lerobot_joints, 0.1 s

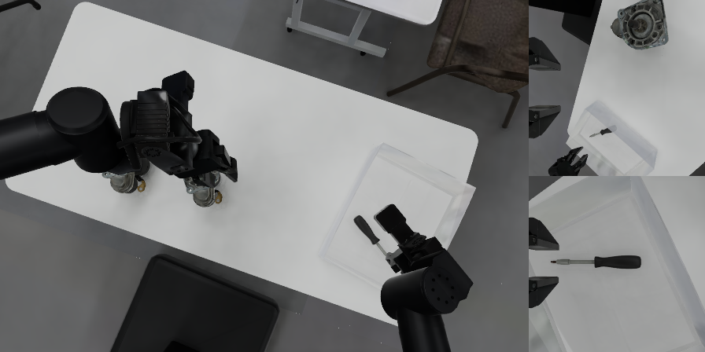R joints -68 -60 84 -89 -14 57 61, 470 -419 142, 1 0 -100, 86 -52 1, 29. L joints -113 30 -116 -85 -143 18 63, 474 7 380, -13 -44 -89, 53 -79 32, 40. Camera 430 -98 1156, 9 4 -99, 36 -93 0
{"right_j1.pos": -68.2, "right_j2.pos": -60.4, "right_j3.pos": 83.9, "right_j4.pos": -89.0, "right_j5.pos": -14.0, "right_j6.pos": 56.7, "right_j7.pos": 61.2, "right_grip.pos": 28, "left_j1.pos": -112.9, "left_j2.pos": 29.6, "left_j3.pos": -116.3, "left_j4.pos": -84.7, "left_j5.pos": -142.6, "left_j6.pos": 17.8, "left_j7.pos": 63.0, "left_grip.pos": 37}

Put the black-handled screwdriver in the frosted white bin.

{"done": true}
